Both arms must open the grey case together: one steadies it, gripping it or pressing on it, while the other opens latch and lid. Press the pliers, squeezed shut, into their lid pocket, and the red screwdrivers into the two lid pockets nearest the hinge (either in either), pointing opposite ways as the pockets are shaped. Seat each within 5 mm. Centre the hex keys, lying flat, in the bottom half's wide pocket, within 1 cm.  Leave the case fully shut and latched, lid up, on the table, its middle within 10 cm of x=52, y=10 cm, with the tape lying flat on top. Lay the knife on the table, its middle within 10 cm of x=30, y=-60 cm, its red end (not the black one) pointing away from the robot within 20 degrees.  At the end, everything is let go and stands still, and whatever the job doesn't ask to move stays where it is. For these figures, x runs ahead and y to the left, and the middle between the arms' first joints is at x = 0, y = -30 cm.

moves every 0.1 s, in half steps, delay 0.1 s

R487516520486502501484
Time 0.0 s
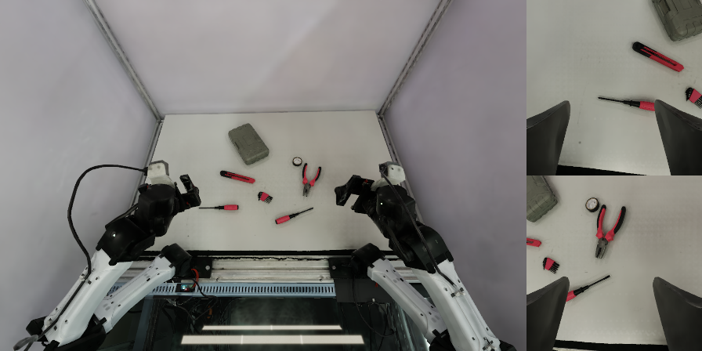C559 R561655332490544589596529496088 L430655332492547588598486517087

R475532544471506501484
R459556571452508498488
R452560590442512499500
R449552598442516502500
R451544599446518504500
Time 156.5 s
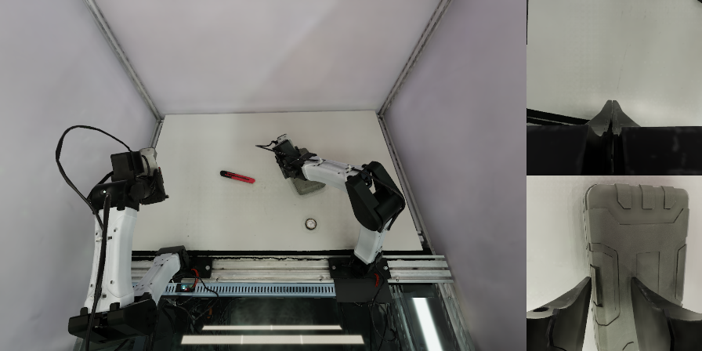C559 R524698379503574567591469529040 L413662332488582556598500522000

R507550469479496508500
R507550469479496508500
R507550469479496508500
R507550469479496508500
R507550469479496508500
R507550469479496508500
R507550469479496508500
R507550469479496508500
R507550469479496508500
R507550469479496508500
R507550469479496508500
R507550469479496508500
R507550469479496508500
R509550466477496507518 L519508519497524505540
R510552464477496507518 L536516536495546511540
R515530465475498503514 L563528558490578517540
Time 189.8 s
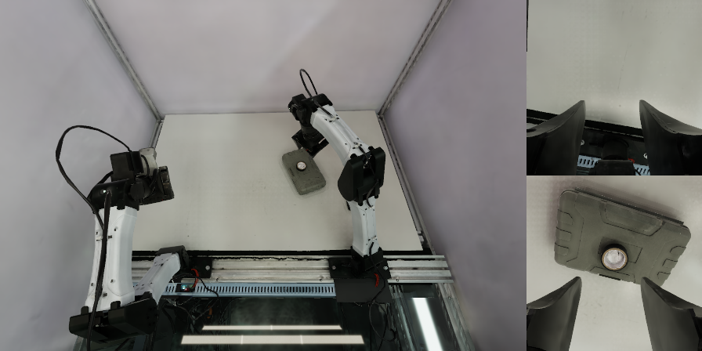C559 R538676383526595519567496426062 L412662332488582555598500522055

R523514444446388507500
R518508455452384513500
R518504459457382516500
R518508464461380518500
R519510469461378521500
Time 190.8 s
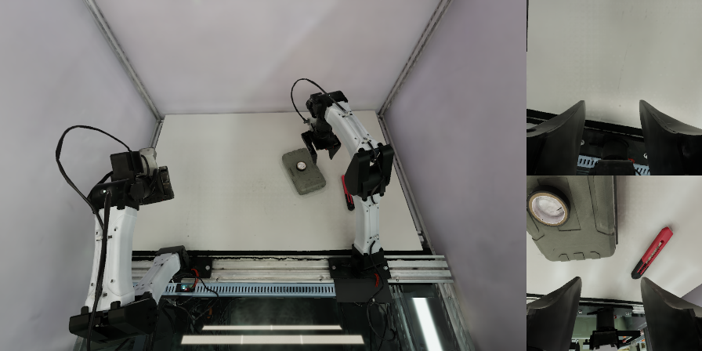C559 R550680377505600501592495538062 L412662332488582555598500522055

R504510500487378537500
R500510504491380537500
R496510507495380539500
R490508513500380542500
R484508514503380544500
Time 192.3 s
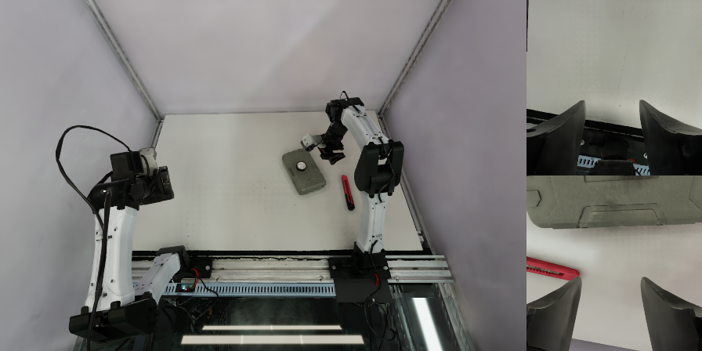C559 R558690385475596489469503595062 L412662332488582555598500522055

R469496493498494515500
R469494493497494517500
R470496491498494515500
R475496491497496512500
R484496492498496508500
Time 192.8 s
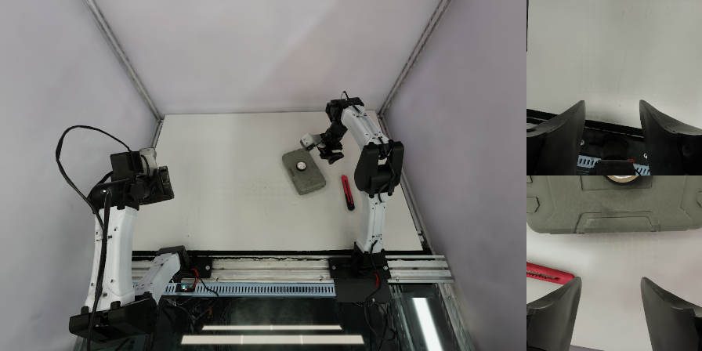C559 R556690385470595489467501595062 L412662332488582555598500522055

R490498494
R495498492
R499498494
R502498497
R502498497
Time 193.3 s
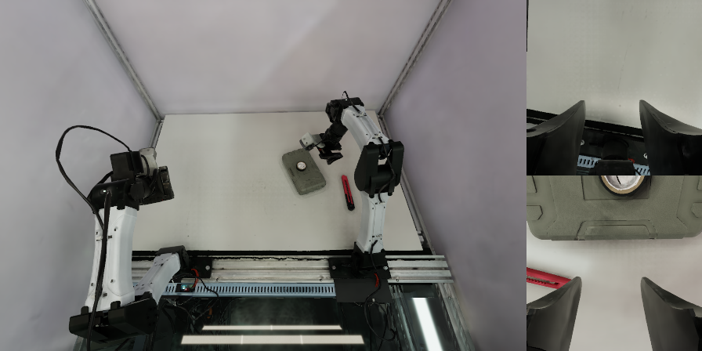C559 R554690385467594488466500594062 L412662332488582555598500522055

hold
hold
hold
hold
R499518506503500499518
R496536510506500499518
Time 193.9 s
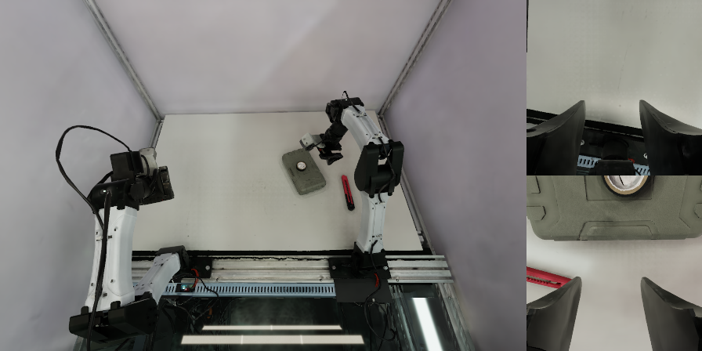C559 R554690384467594488466501594065 L412662332488582555598500522055

R495562509506500499513
R491578511507500500500
R481566512509502501500
R471552513510506499500
R450528505511522502500
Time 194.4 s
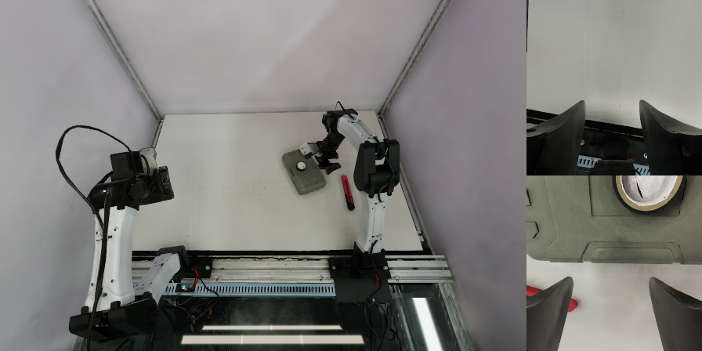C559 R553702381468593484466504594080 L412662332488582555598500522055

R435512495509538505500
R419498483508560510500
R401482481509574515500
R387476485510582518500
R380476492511584521500
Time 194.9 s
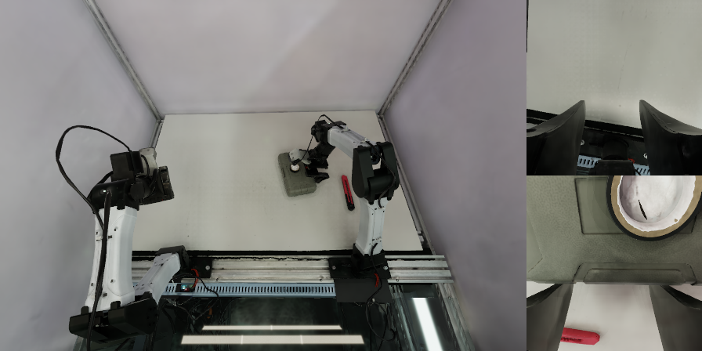C559 R543707375467594491488505599080 L412662332488582555598500522055

R378478507511572521500
R380480520512560519500
R381480537513540517500
R383482548516526517500
R383482560519516514500
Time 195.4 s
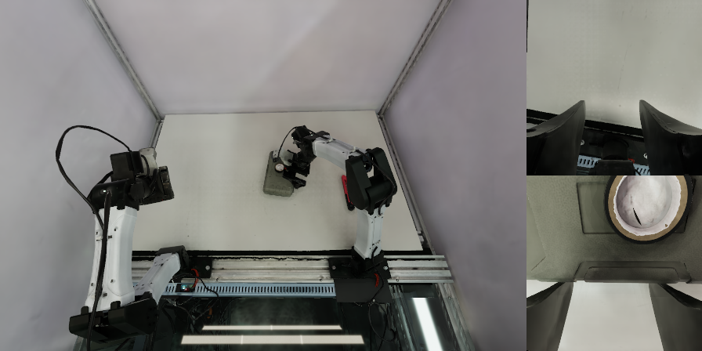C559 R523705370462593503521506598080 L412662332488582555598500522055

R381486568523512512500
R378490568526508511500
R379488566527508510500
R377488565529506511500
R379486566529508511500
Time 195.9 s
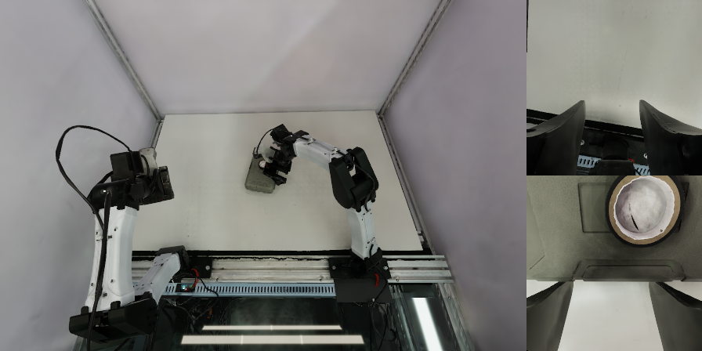C559 R506705375461592508522501598080 L412662332488582555598500522055

R380486565529506511500
R379484564529506511500
R392484558528506512500
R406484550523504512500
R437486541519506512500
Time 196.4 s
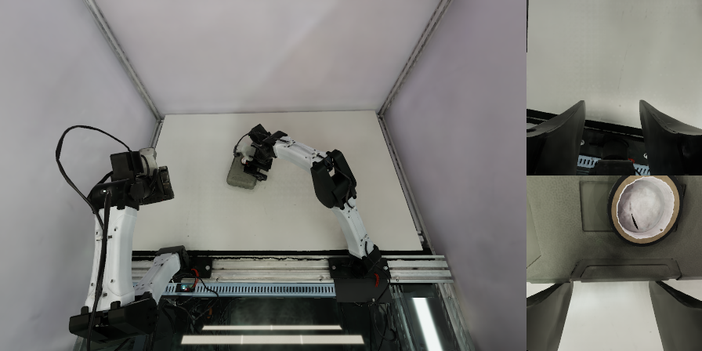C559 R487706380460590516521492597080 L412662332488582555598500522055

R457484539517506510500
R472484534515506509500
R475484534515506509500
R475484534515506509500
R475484534515506509500
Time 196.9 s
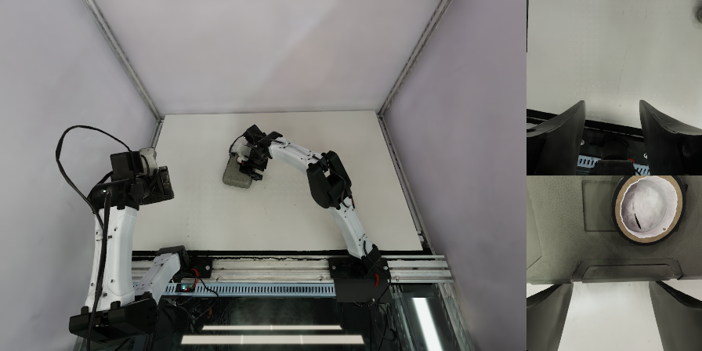C559 R484706381459590518521490597080 L412662332488582555598500522055

R476484532513506510500
R475486529513504510500
R481488523509502508500
R486492515506500506500
R493496507
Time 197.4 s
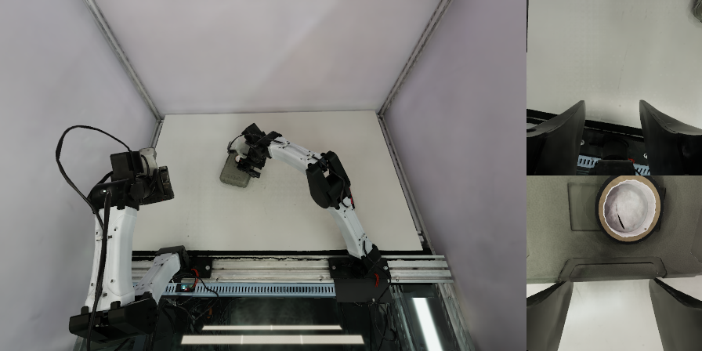C559 R482704384457587523524486596080 L412662332488582555598500522055

R496498502
hold
R500500496
R502502497
R502500497
R502502497
R500500496
R500500496
R502500497
R502500497
R502502497
R502500497
R500502496
R502502497
R518500490 L499498502499500502507
R536500484497498498500 L497498501501500503507
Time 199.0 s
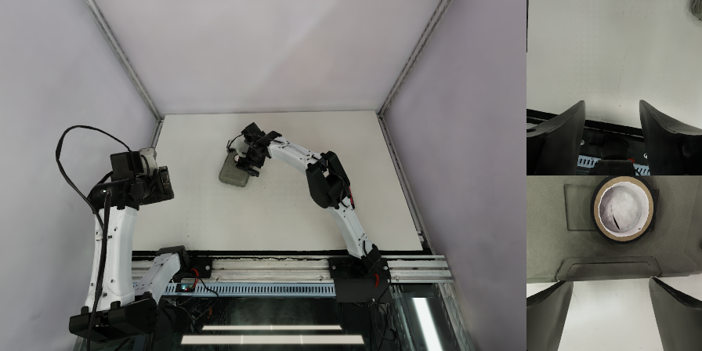C559 R481704385456586525524485596080 L412662332488582555598500522057

R540464480495500497500 L522504521498518511505
R539418482 L548508541497538517500
R537366497504508500500 L585520569490564524500
R537338504510514506500 L602528586487578529500
R563358497512530507500 L612528597489588533500
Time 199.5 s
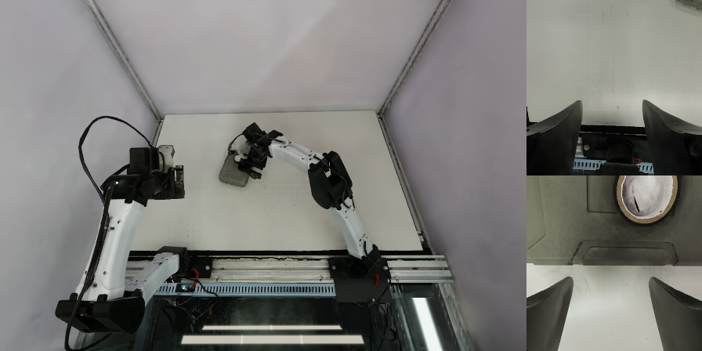C559 R483700382457588520522489597080 L422666337495585552600506499061

R594396481507542507500 L616520602493592534500
R632436461502558504500 L615512604497594531500
R651458457501568503500 L615508604496596530500
R669462451502578504500 L616514602493598531500
R676454447504586505500 L617520596490600531500
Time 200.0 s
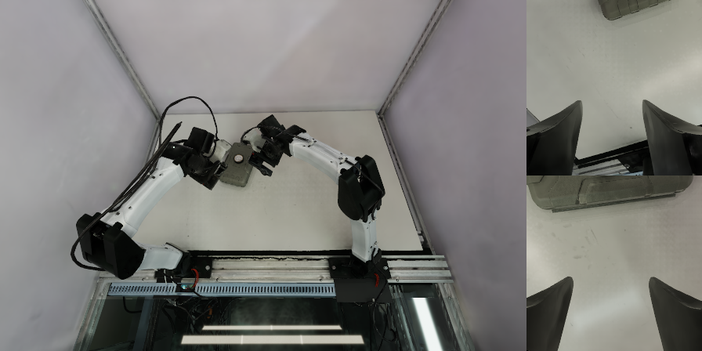C559 R498684374458586530542490590080 L445674354505592539579521442061

R685448440506590506500 L619522590486602531500
R689448438507592504500 L618524582484604530500
R692456433505592503500 L615524573479602530500
R696468426499592502500 L608526562477600530500
R698478415496590500500 L595524552475590529500
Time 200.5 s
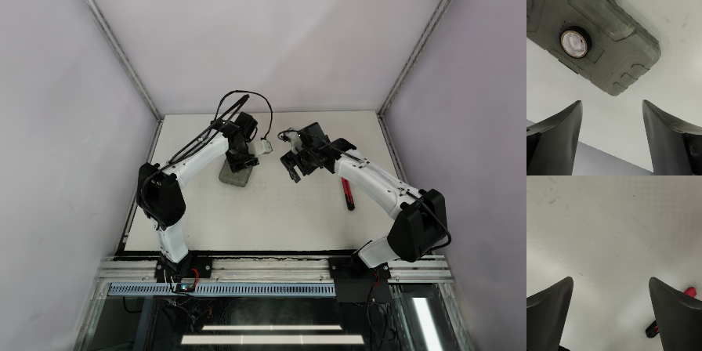C559 R529673361470582549579492561080 L470680374507596528528525408061

R698486408491590499500 L583522541476582528500
R695490401489588498500 L567530532479568522500
R691490399488586500500 L558536524481560519500
R690492398486584501500 L535542508485540512500
R685494398486582501500 L518544494489524507500
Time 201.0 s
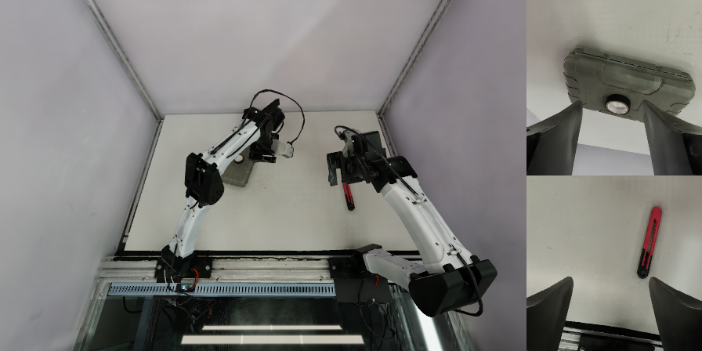C559 R563663348493580560599498514080 L488687388504598520485521403061

R654500410486570501500 L499530478488512504500
R622500425489556503500 L496516479489508503500
R566504449490530501500 L501500484494506499500
R532502471494514499500 L501496487495504497500
R510502483495502497500 L501496487495504497500
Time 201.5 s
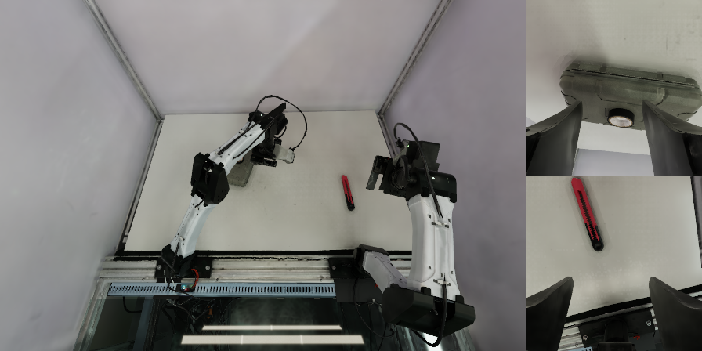C559 R589661336515582555596502472080 L488692387501599516478516404061

R506502487 L501494487495504497500
R507500488496502495500 L501494487495504497500
R507500488496502495500 L501492487
R509500489497502493500 L499490490
R508502491 L500486493
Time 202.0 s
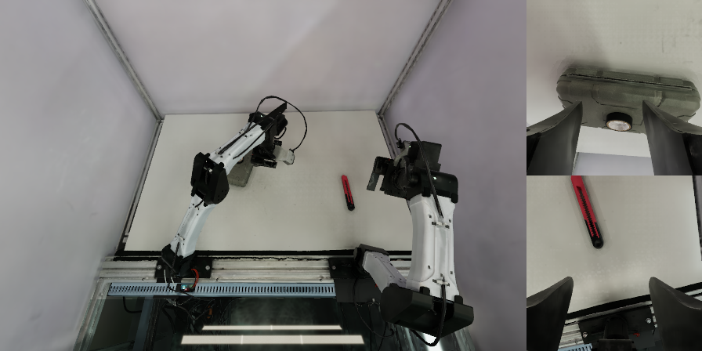C559 R589661336513583555596502473080 L489693386502599514476514404061

R507500493 L498484496
R507502497 L499486497
R506504499 L498492499
R503504499
R502504501 L498506499
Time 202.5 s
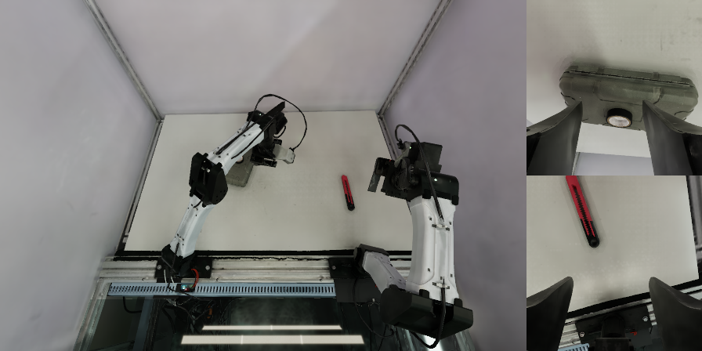C559 R590660335516582554596499472080 L489691386504599515476516404061

R500504500 L498506499
R499504502 L500504500
R499504502 L500504500
R499504502 L500504500
R499504502 L500504500
L500504500
L500504500
hold
L500504500
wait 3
L502522504
L506540506503500499500
L503568499500502500500
L501586498500504500500
L494564506505504496500
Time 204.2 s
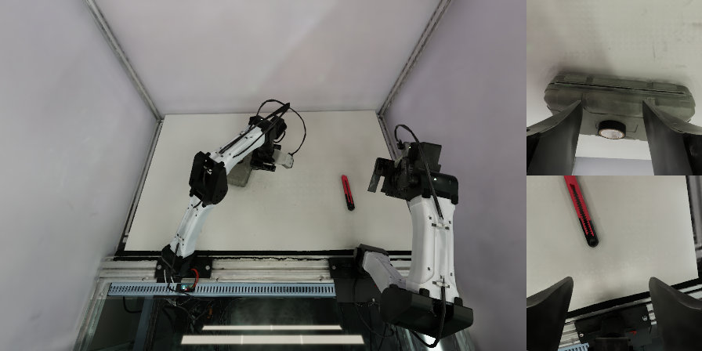C559 R590661335516583554596499472080 L487702383499600509475508403061

L488536519510504492500
L469504535514504490500
L453478546520504487500
L425466557523502486500
L407466560526500485500
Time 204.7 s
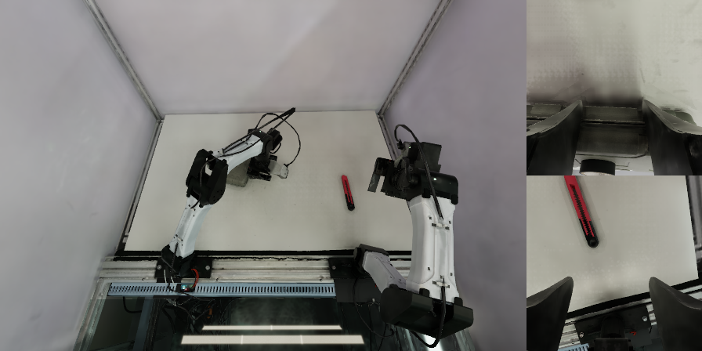C559 R590661335516583554596499472080 L483710382500600509472508404061

L392470565527500491500
L386476563528500493500
L387478562526500495500
L390478561526500495500
L389476558526500495500
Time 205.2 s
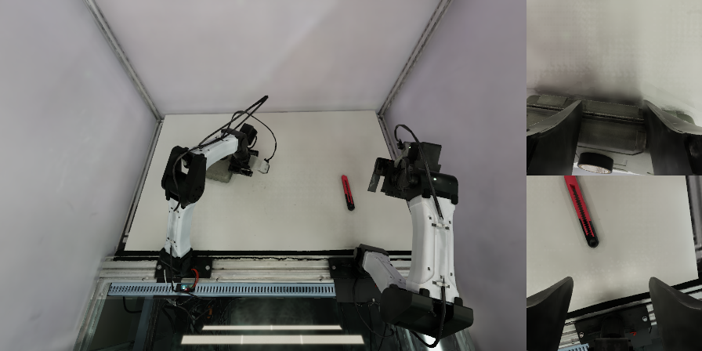C559 R590661335516583554596499472080 L464709387506598516474518405061

L389476558528502496500
L385476556527502498500
L385476556527502498500
L387476555524500499500
L386478552523500498500
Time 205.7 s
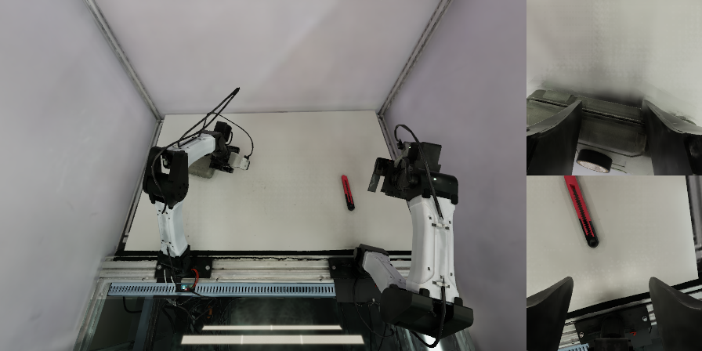C559 R590661335516583554596499472080 L445708394508596525475526407061

L385478549519500500500
L385478546516500501500
L399478541513500501500
L415478539513498501500
L446478535512498500500
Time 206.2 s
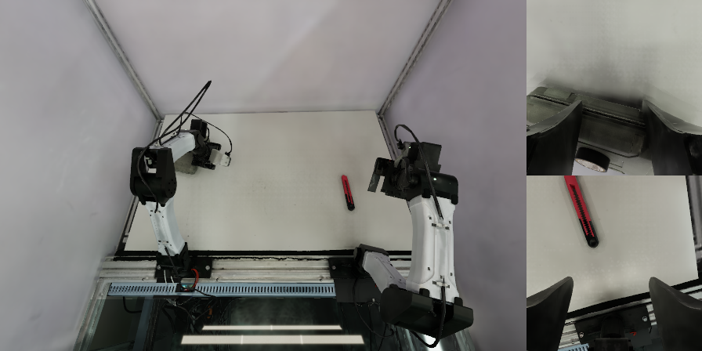C559 R590661335516583554596499472080 L426708398509595529477531408061

L468478532512500500500
L479480530511500502500
L482484526509500501500
L482484526509498501500
L482484526509498501500
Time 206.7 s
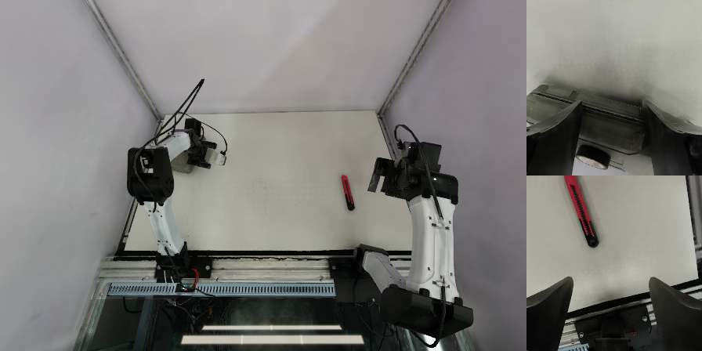C559 R590661335516583554596499472080 L422708399510595530477532408061

L483486524509498501500
L485494517506498501500
L489500510
L494502506
L497502505
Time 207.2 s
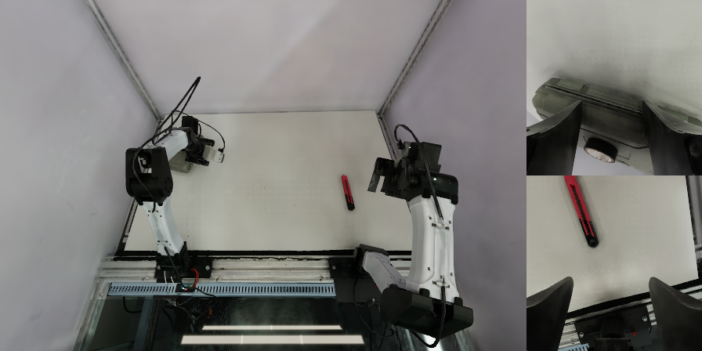C559 R590661335516583554596499472080 L421705402510594533477535409061

L498502503
L499504502
hold
hold
hold
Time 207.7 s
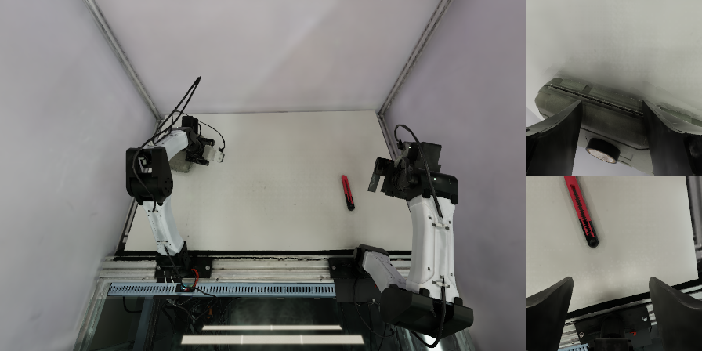C559 R590661335516583554596499472080 L421705403510593535477536410061

L500502496
L500502496
L500502496
L500502496
L500502496
hold
L500502496
L502502497
L502502497
L516500489497500501500
L533498480494498501500
L534464476493498500500
L528428473491496499500
L521394470496486495500
L516360474505476491500
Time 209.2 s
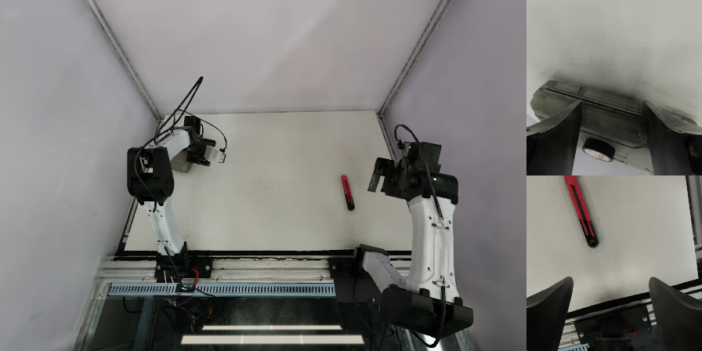C559 R590661335516583554596499472080 L421703401507595531479532407061

L510368442512448481500
L506390410511424474500
L505420381508410468500
L504448364504404463500
L502462363504402460500
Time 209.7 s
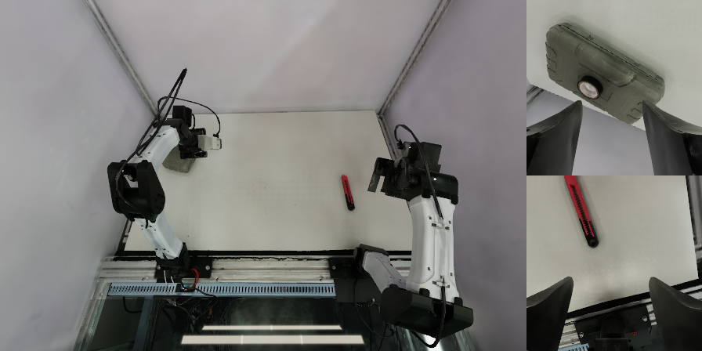C559 R590661335516583554596499472080 L419683389503591541521540411061

L503462366505400458500
L499460368507400458500
L499458368508400456500
L497464364508400456500
L492466364507400455500
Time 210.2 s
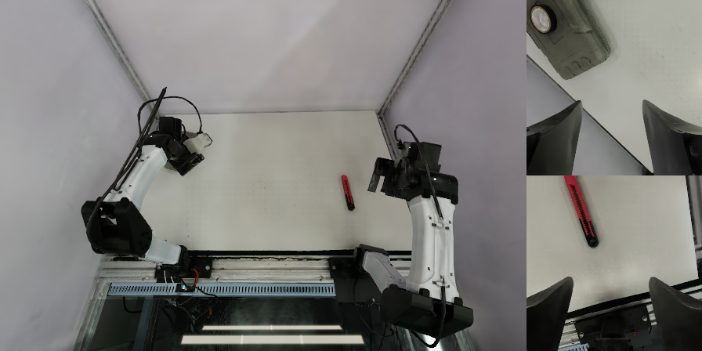C559 R590661335516583554596499472080 L418675368499588547569535436061

L492470364508400453500
L494474365508402453500
L493476366509404451500
L495476368509408451500
L493482390509424459500
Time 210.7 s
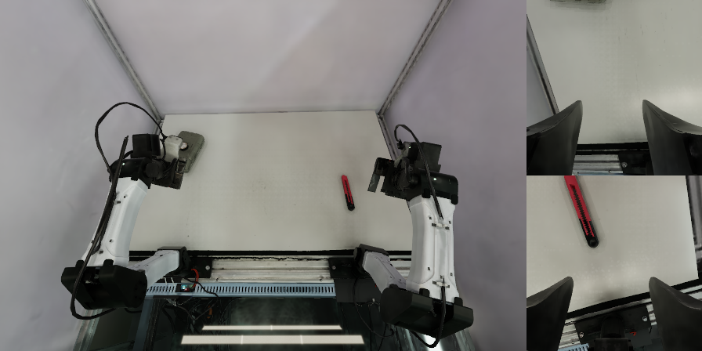C559 R590661335516583554596499472080 L414665346492583555598517489061

L496488411507442466500
L504504444500464477500
L510514469496482483500
L516520486494494487500
L514518490495498492500
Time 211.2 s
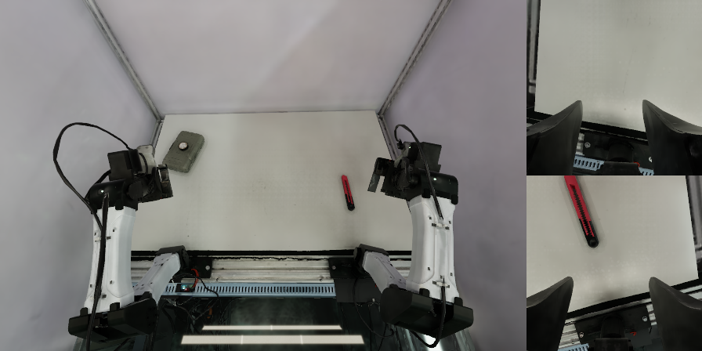C559 R590661335516583554596499472080 L411660333485581557598503522061

L514516492495500492500
L513516494497502493500
L512512496496502495500
L510508499
L507502500
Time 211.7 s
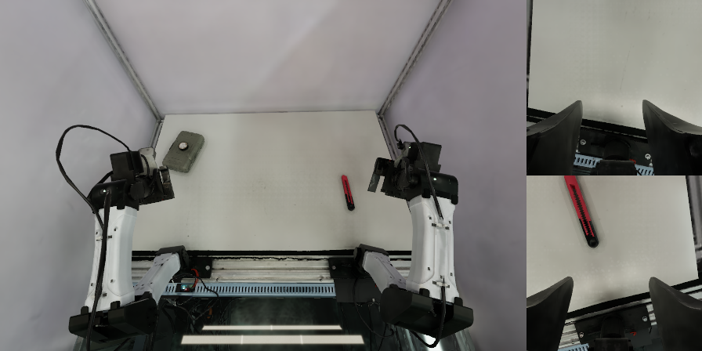C559 R590661335516583554596499472080 L412662332486582555597501523061

hold
hold
hold
hold
hold
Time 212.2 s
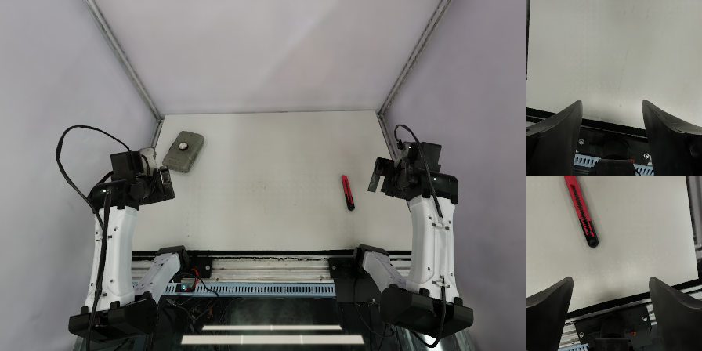C559 R590661335516583554596499472080 L412662332487582555597500523061

hold
hold
hold
hold
hold
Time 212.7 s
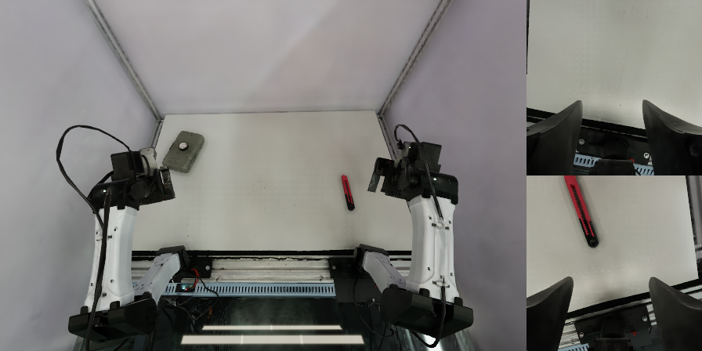C559 R590661335516583554596499472080 L412662332487583555597500522061

hold
hold
hold
hold
hold
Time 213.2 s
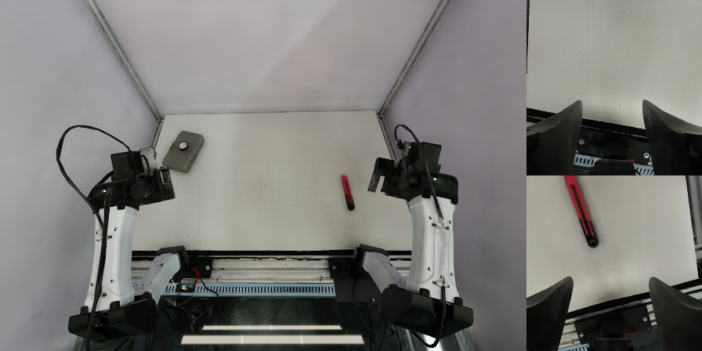C559 R590661335516583554596499472080 L412662332487583555597500522061

hold
hold
hold
hold
hold
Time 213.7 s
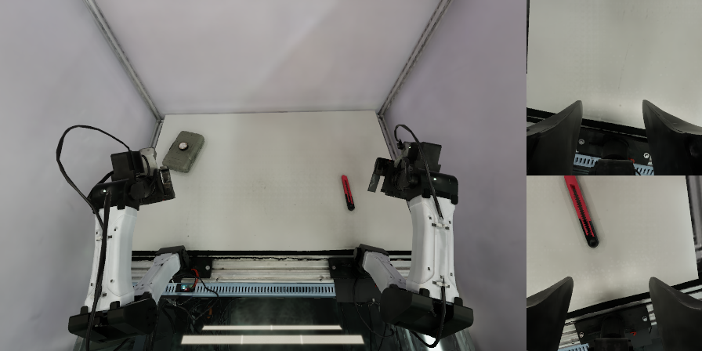C559 R590661335516583554596499472080 L412662332487583555597500522061

done
